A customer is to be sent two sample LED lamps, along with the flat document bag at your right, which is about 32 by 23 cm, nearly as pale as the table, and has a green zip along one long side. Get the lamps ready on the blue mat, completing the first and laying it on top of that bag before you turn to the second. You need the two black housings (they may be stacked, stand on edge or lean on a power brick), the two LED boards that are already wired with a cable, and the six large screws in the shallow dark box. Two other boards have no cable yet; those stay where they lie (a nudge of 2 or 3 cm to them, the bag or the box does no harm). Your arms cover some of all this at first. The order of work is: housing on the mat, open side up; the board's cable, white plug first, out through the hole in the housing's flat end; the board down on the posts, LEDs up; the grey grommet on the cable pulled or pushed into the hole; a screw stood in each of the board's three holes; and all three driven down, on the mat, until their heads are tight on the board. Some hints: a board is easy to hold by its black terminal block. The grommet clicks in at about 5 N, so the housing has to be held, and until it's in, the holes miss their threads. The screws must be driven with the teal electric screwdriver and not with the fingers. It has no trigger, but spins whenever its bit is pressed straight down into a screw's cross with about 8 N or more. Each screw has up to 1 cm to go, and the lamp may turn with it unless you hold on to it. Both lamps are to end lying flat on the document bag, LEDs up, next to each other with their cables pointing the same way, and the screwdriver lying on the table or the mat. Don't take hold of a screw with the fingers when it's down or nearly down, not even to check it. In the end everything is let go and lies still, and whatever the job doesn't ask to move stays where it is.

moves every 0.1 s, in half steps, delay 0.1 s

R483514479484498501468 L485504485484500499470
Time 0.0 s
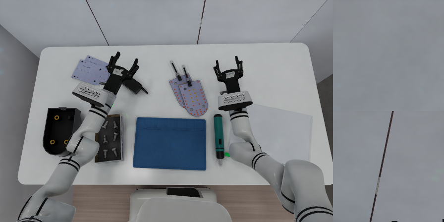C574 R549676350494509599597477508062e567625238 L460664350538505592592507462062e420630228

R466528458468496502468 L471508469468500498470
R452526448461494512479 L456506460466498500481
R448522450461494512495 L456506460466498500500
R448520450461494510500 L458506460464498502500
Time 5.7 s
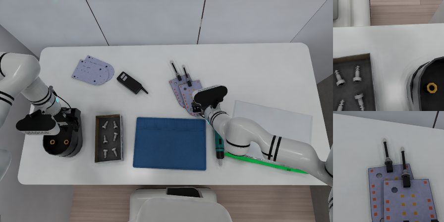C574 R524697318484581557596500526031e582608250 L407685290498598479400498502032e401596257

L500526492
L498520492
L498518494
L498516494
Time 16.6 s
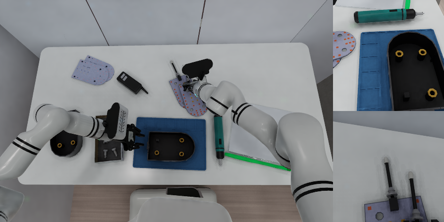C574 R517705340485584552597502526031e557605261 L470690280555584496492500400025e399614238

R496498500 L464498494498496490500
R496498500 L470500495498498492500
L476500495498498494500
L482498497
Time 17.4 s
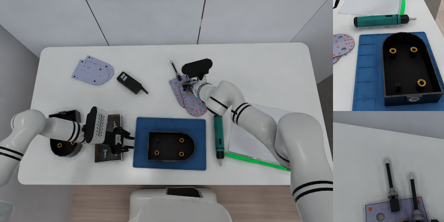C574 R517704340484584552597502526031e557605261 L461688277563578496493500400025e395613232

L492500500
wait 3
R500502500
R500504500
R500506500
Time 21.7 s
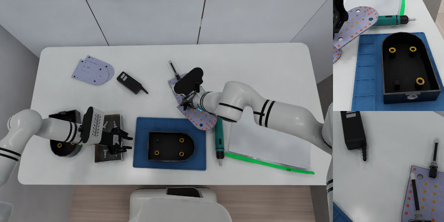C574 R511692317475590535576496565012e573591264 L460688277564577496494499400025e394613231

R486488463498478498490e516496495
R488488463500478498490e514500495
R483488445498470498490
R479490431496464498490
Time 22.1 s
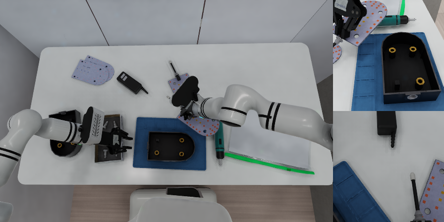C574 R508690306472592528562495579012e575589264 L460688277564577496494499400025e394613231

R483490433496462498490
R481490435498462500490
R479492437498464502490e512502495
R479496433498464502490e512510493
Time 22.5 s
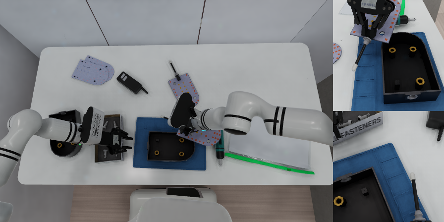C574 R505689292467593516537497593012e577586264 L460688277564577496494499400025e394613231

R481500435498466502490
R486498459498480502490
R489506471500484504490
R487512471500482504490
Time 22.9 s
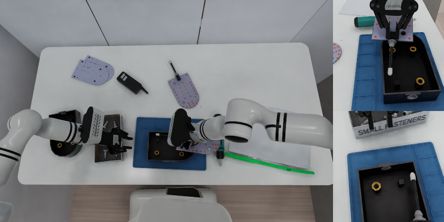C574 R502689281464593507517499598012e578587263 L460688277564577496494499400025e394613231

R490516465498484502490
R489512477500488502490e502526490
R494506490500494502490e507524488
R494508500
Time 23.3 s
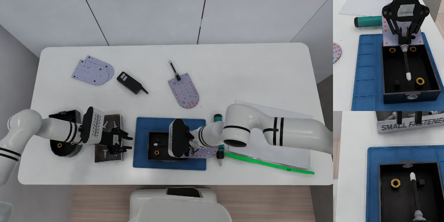C574 R500692274463593502506500600012e578591262 L460688277564577496494499400025e394613231

R496512504
R496514504
R496514504
R496512504
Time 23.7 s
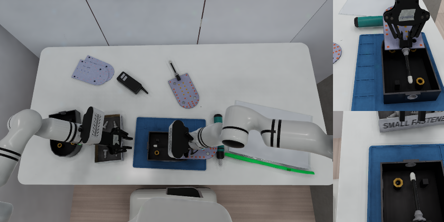C574 R500694274463593502506501600012e578593261 L460688277564577496494499400025e394613231

R496514502e500522490
R498510504e502522490
R498502504
R498498508
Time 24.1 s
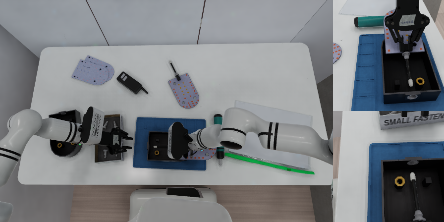C574 R500697273462593502506501600012e578597259 L460688277564577496494499400025e394613231

R498498506
R498498506
R498498504
R498498502
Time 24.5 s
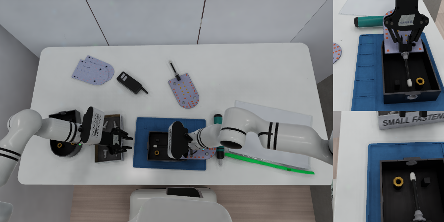C574 R500697274462593502506500600013e578597259 L460688277564577496494499400025e394613231

hold
hold
hold
hold
R492500502500498500490 L500500500500500498531
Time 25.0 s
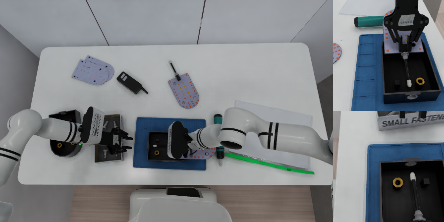C574 R499697274462593502506500600013e578597259 L460688277564577496494499400025e394613231

R486500501 L500500500500500498531
R480500501 L500498500500500500519
R480500499
R476502501
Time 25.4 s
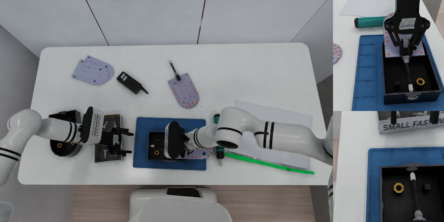C574 R497697274462592502506500600013e576597260 L460688277564577496494500400055e394613231

R474504503
R470506503 L510516498
R466506502 L522530499
R462506502 L534534498
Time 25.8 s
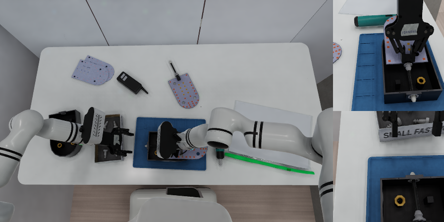C574 R491697274462592502506500600013e571599261 L461690277564577496494500400055e395614231

R462506504 L534532500
R478504503 L522520499
R482502501 L520518499500498498500
R482504501 L520520501
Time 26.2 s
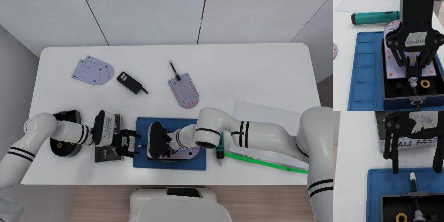C574 R485698275462592502505500600013e565600262 L466696277564577496494500400055e399617232

R478502501 L520520497
R490502502e494510496 L512512499
R490502502500500504490e498512494 L512508501
R488504499 L512510501
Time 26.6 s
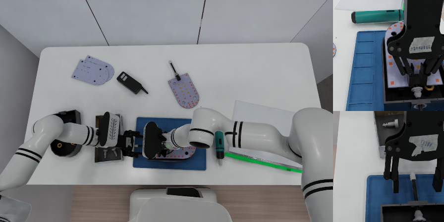C574 R481699275461592502505500600013e562601262 L469699277564577496495500400055e401619232

R486506501500500504490 L512512499
R488504499 L510508500
R494504500499500512490 L510508500
R498504498501500522490 L510510500
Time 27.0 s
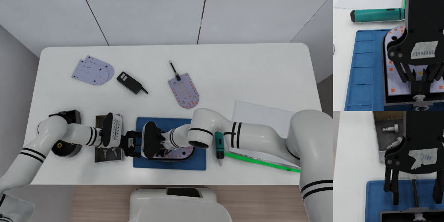C574 R479699275458591502505500600013e563603261 L470701277564577496495500400055e402620232

R504506500501502518490 L510510498
R502504498500502508490 L508504500
L504500500
hold
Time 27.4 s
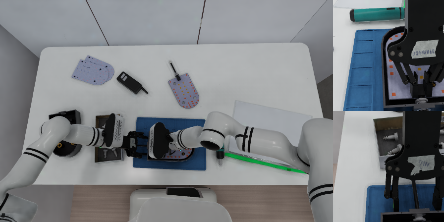C574 R479700275449586503505500600012e568606258 L471702276564577496495500400055e403621233

hold
R498502500
R492502500
R490500500
R500500500
R500500500
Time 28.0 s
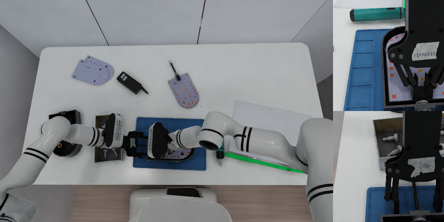C574 R478700275449586503505500600012e568606258 L471702276564577496495500400055e403621233

hold
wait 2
R496498500
R494498500500500502490
R490498500
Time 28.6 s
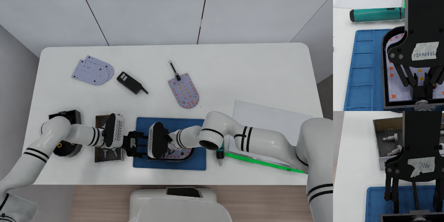C574 R478700275449586503505500600012e567606258 L472702276564577496494500400055e403621233

R488496499
R486496499
R484496501
R484494501
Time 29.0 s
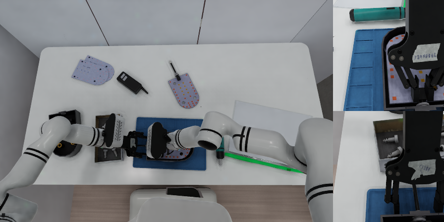C574 R477700275449586503506500600012e567606258 L471702276564577496494500400055e403621233

R482494501502500504490
R484494501
R482494501
R482494501
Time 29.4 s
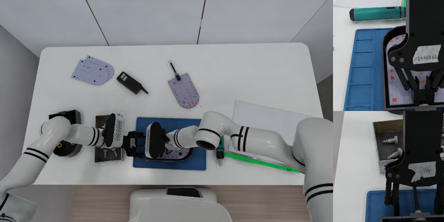C574 R476700275449586503506500600012e566606258 L471702277564577496494500400055e403621233

R500500500500500500490
R500500500 L504498500
L504498500
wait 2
R498500500500500500514 L484476501500500500465
R498500500500500500510 L466454502500500500465
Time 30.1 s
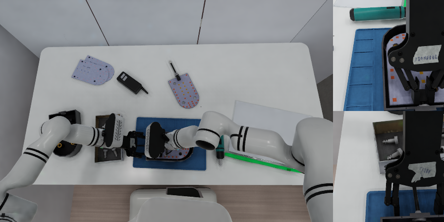C574 R476700275449586503506500600013e566606258 L471701277564577496494500400049e403620233

R516474499498502500508 L449450512510510506477
R534450498496504500500 L439456521519516513495
R546452496488516499500 L447466528523524515500
R553464490480526499500 L451480530525526517500
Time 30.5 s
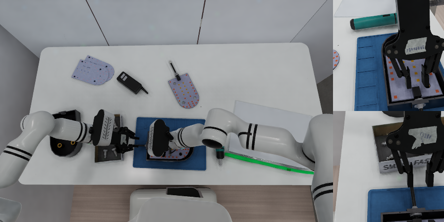C574 R480694275449586502510504599022e571603259 L464691279562579497486508401021e397615233

R555472489476530499500 L456488534525528517500
R553474490476530499500 L456492532525528519500
R553476490476530499500 L456494532523528519500
R553478490476530497500 L456496532521530517500
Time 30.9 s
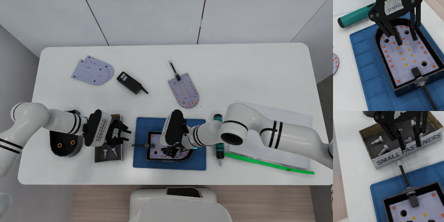C574 R491688273450586498531520593022e580599257 L457688285552585500464522409021e394610237

R553478490478530497500 L456498534521530519500
R551476490478530497500 L454500532519528519500
R553476488476530497500 L456498532519530519500
R553476490476530497500 L454500534519530521500
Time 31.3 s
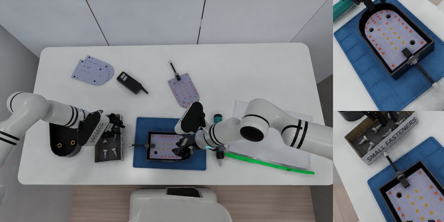C574 R501683270450587494551535578022e589595254 L450687291543590502442529424021e394606242

R552478492476530495500 L456500532517530519500
R552478492478530495500 L456502532515530519500
R553478490478530493500 L454508534515530521500
R553478488476532493500 L456508534515530521500
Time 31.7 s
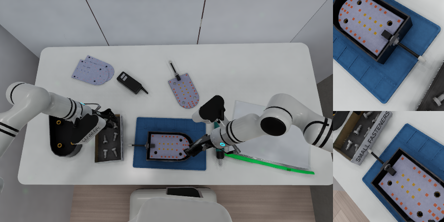C574 R511678268451587490568545558022e595590250 L443688296533594504423529444021e395603246

R546478492480528495500e527488475 L460512532513528519500
R542484494484522495500e521492477 L465516526511524515500
R532486492486518497500 L469516523507518512500
R520492497492510498500 L479510513504510508500
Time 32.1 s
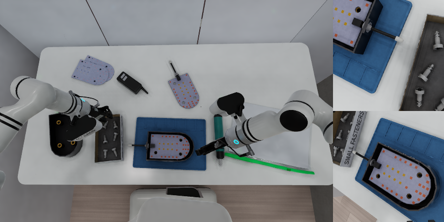C574 R520674267452587487579549537022e600587246 L437690302524597507410524463021e396601249

R516494499494510498500 L490502508
R516492497492510498500 L490500504
R518492495492508498500 L490500504
R516494497492510498500 L490500504
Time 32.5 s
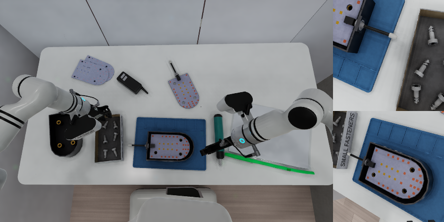C574 R523673266452587485582550529022e602585244 L436691302522597507409523466021e397601250

R516494499494510498500 L490502504
R516494497494508498500 L492500502
R514494497494508498500 L494500502
R508498498496504498500
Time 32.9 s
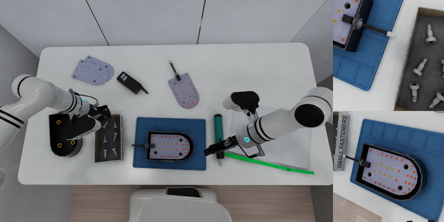C574 R526671265453587484584550521022e603584243 L436691303521597507409523466021e397601250

R504500500
hold
hold
hold
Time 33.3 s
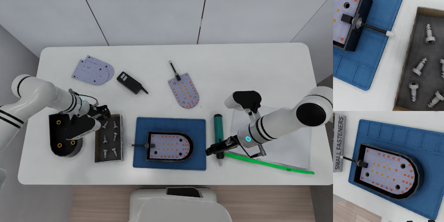C574 R527671265453587484585549520022e603583243 L435691303521597507409522466021e397601250

L509522488500498500494
L517538479500498502494
L525542469
L521534485
L512530495
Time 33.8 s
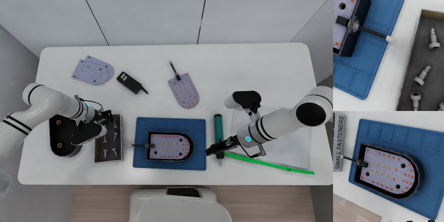C574 R527671265453587484585549520022e603583243 L438697300520598508409521465015e398604248

L508526498
L510522498
L508518498
L506510500
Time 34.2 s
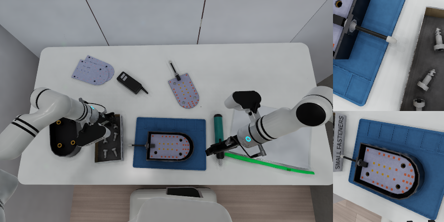C574 R527671265453587484585549520022e603583243 L439702299520598508409521465015e400607248

L506510500
L508514500
L508516500
L508510500
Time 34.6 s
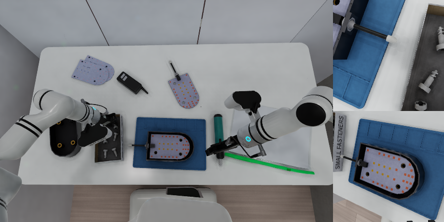C574 R527671265453587484585549520022e603583243 L439705300520598508409521465015e401608248

L506504500
L504502500
hold
L504500500
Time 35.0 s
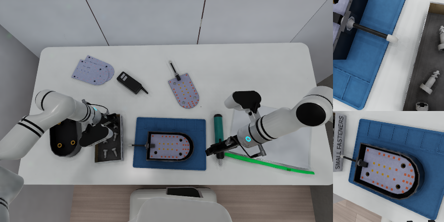C574 R527671265453587484585549520022e603583243 L439706300520598508409521465015e402608249

L504500500
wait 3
L502500500
L502502500
L502504500
L502504500
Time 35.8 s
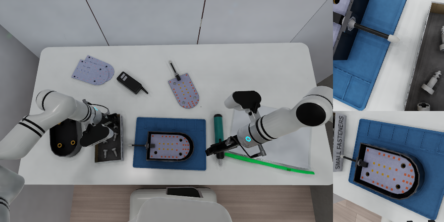C574 R527671265453587484585549520022e603583243 L440706300520598508409522465015e402609249

L500504500
L500500500
hold
L500498500
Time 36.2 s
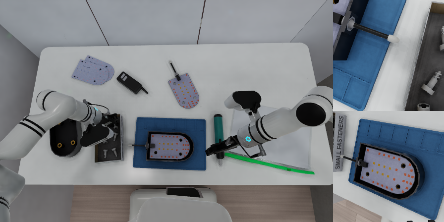C574 R527671265453587484585549520022e603583243 L440706300520598508409522465015e402609249

hold
hold
L496500500500500500492
L496502500500500500492
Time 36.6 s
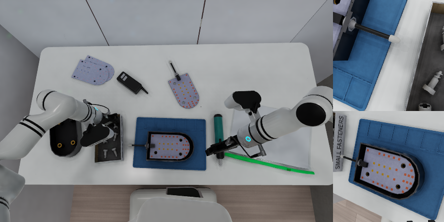C574 R527671265453587484585549520022e603583243 L440706300520598508409522466013e402609249

L498502498
hold
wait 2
L496496498500510504500
L494490498500520508500
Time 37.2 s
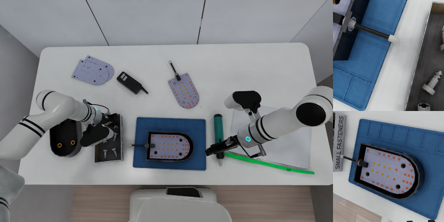C574 R527671265453587484585549520022e603583243 L440706300520598507408522467008e402608249

L494492500500526510500
L496494504500530510500
L494498500497530512500
L498498500498530510500
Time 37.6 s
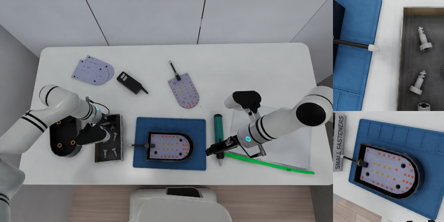C574 R527671265453587484585549520022e603583243 L438705299514599503402514485008e404606252

L500502502498524508500
L500508502498518508500
L504506500500512504500
L506500500
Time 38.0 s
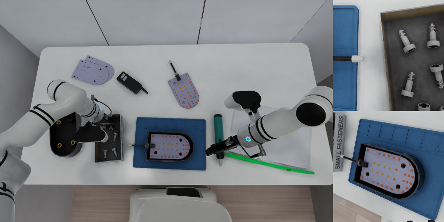C574 R527671265453587484585549520022e603583243 L437706299508600500400508500008e407605256

L506500500
L504500500
L504500500
L504500500
L504500500
hold
L504500500500500498515
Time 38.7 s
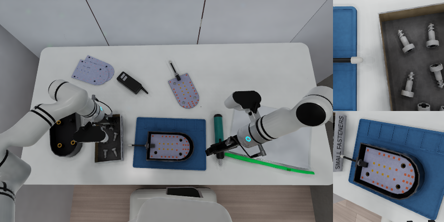C574 R527671265453587484585549520022e603583243 L437706299508600500400508501008e407605256

L502500500500500498515
L500500500500500500511
hold
hold
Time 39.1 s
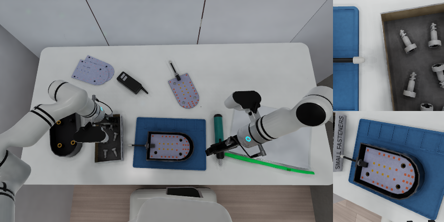C574 R527671265453587484585549520022e603583243 L437706299509600500400509501022e406606255

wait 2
L498498496514498501500
L498496492528498499500
L497498484518502499500
L497498484520500499500
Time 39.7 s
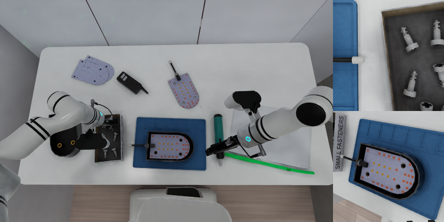C574 R527671265453587484585549520022e603583243 L437706298508599511400508501022e401607249

L494498490530496499500
L497502474530498497500
L499502476532498498500
L501504480518500499500
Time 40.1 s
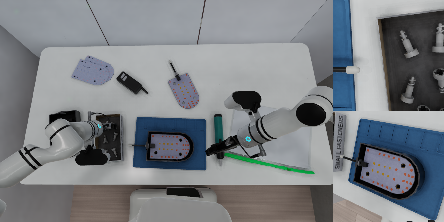C574 R527671265453587484585549520022e603583243 L436705298507594533400508501022e394610237

L507506482
hold
hold
L500500498500500500487
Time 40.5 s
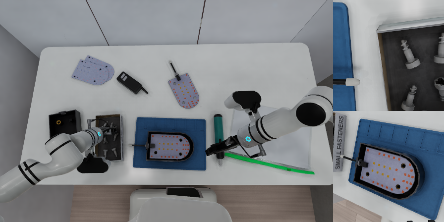C574 R527671265453587484585549520022e603583243 L436705295508592537400508501022e393612231

L500500498500500500487
L500500498500500500492
L500502498498500500494
L500502498498500500494
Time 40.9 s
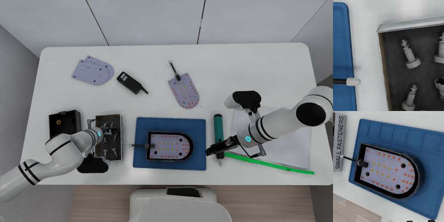C574 R527671265453587484585549520022e603583243 L437705295508592537400508501016e393612231

L498500500500500500494
L498500500500500500504
hold
hold
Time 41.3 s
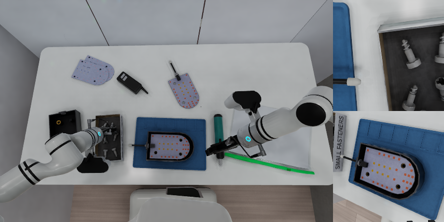C574 R527671265453587484585549520022e603583243 L437705295508592537400508501016e393611231

hold
L499470488500498500500
L497440476
L519436477497490486500
L535448484495480474500
L542464492493476472500e499506480
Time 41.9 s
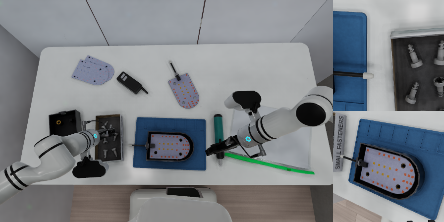C574 R527671265453587484585549520022e603583243 L439695291512593536401515495016e389608230

L544476492491476472500e507516484
L550482492489476471500
L550486492487476471500
L550488494487476471500
